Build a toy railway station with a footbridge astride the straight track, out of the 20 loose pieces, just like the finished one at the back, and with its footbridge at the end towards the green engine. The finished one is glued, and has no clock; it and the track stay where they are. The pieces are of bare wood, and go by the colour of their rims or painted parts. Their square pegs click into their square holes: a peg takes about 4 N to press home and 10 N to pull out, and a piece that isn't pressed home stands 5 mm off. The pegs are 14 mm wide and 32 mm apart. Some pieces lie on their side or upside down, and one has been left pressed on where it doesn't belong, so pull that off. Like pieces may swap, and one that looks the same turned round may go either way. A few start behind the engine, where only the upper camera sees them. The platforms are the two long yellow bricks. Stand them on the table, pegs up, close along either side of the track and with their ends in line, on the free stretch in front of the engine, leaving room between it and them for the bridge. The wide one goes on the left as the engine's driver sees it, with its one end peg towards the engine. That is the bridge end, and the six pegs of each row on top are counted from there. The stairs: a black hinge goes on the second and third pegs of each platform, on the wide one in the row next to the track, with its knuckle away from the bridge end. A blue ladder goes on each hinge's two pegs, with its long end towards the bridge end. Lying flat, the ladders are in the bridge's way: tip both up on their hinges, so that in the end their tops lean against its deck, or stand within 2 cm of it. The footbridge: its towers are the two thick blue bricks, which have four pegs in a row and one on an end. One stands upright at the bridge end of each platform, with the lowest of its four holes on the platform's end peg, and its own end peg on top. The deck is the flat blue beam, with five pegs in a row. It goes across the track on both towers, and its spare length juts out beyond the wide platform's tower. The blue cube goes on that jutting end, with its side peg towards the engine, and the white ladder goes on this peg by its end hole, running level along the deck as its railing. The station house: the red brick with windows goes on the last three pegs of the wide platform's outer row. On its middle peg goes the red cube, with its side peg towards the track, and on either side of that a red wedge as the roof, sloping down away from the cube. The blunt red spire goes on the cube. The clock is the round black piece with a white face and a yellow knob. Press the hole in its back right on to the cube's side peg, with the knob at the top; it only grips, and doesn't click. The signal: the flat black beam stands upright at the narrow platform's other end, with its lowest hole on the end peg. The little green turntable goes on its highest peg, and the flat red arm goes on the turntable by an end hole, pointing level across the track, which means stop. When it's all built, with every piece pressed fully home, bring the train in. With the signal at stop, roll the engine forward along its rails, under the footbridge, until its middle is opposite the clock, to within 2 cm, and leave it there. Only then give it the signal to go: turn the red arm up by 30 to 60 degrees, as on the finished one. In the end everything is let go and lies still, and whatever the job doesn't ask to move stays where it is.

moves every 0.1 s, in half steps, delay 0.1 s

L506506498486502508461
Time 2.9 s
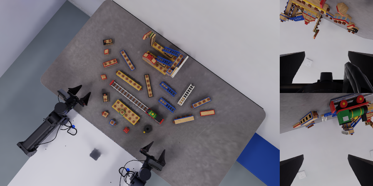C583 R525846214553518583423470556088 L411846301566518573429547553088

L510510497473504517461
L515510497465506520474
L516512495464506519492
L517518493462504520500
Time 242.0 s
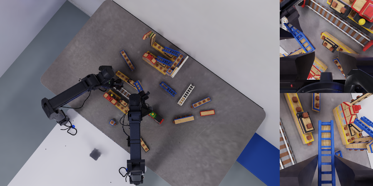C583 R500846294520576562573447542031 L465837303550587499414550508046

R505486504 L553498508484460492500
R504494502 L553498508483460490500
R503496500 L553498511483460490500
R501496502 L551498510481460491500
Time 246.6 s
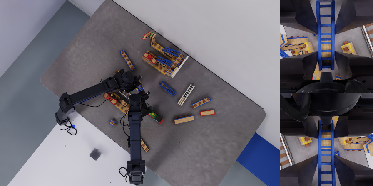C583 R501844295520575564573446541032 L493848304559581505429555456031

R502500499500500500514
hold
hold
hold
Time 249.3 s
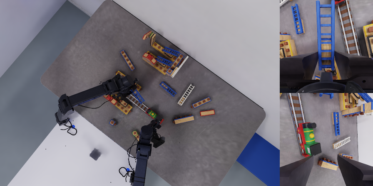C583 R520838248534575557558436550046 L485851295546589498429536440031

R522496459500500490500 L474502474489490513490
R523498461500502490500 L472504476489490513490
R531500448501504487500 L468504474489488515490
R538498433502506486500 L463506465487488519490
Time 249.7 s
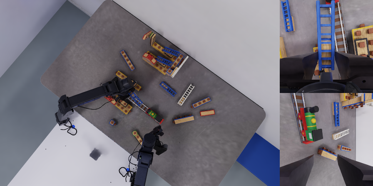C583 R525839238539572557555432548046 L481852291539592495430526433031

R525494460502502489500 L471504474491492514490
R523496461502504489500 L472502476491490514490
R528496447502506486500 L467504472490488517490
R534494438503508483500 L463504465488488521490
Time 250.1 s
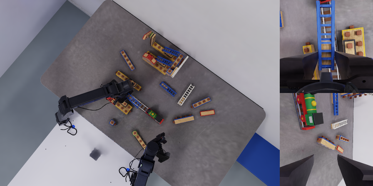C583 R531838228546569556552428546046 L477853286531595491433515428031

R523494464502504489500 L472502476493492515490
R519496471500504490500 L472506478493492515490
R518496470501506492500 L471510477492490516490
R518494467503506490500 L468514474491490519490
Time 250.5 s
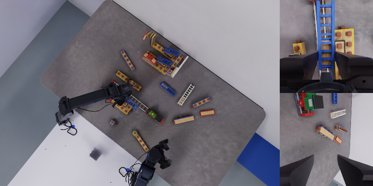C583 R535838219553566553550425543046 L473853282524596489436507423031

R516494474501506492500 L471514477493492517490
R511494485500502493500 L475512483495494514490
R509494486501502494500 L482514489497496510490
R509494486501504494500 L484516492497498507490
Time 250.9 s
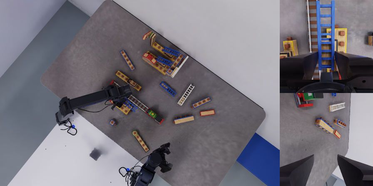C583 R538838215558564551548423541046 L470854279518598487439501421031

R508496487501502494500 L487516492497500507490
R508496487501502494500 L490516493
R509494486501504494500 L491516494
R509492489503502493500 L490518493
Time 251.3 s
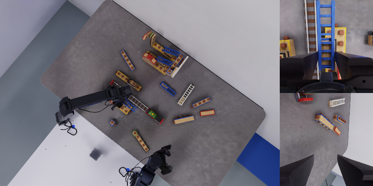C583 R539839212560562550548422540046 L470857279517598487440500420031

R505494494 L490512493
R502494499 L491506494
R501494502 L491502494
R501494502 L491502494
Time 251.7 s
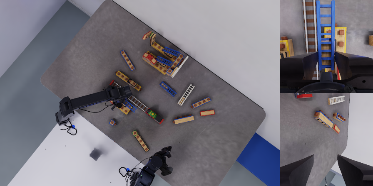C583 R540839210562561549547421540046 L470858279516598487440499420031

R501494502 L491502494
R501492502 L491502494
R500494503 L491502494
L493502497
L496500498
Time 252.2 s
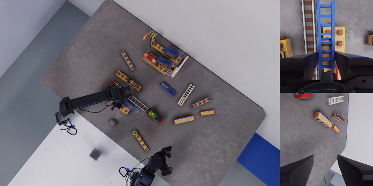C583 R540838211562561550546421539046 L469858278515598486440498420031

hold
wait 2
L494502499
L490504497501500502490
L493504500
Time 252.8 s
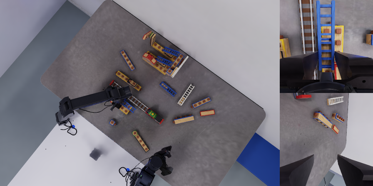C583 R540838211562561550546420539046 L467859278514598486440497420031

L498504501
L501504502
L502504503
L502504503
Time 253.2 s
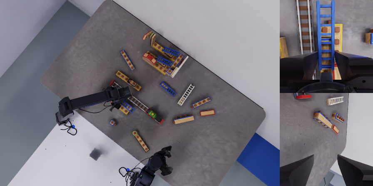C583 R540838211562560550546420540046 L466861277513598486440496420031

L502504503
L502504503
L502506503
L502510503
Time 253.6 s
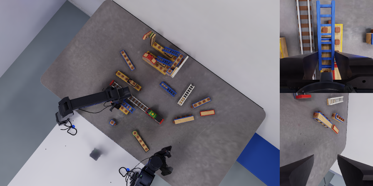C583 R540838211562560550546420539046 L467861277514598486440497420031

L502512503
L502512503
L502512503
L501510504
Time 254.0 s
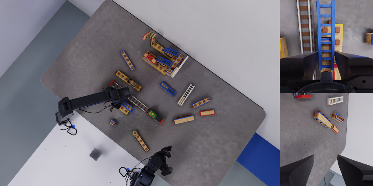C583 R540838211562560550546420539046 L467861277514598486440497420031

L502510503
L502510503
L501510504
L501510504
L502510503
L502510503
L502510503
L501510504
L501510504
L502510503
L502502503
L502496503
L502494503
L502492503
L502492503
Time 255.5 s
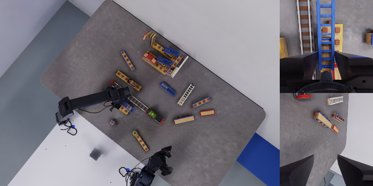C583 R540838211562560550546420539046 L467861277514598486440497420031

L501494502
L500492500
L500492500
L500492500
L500494500
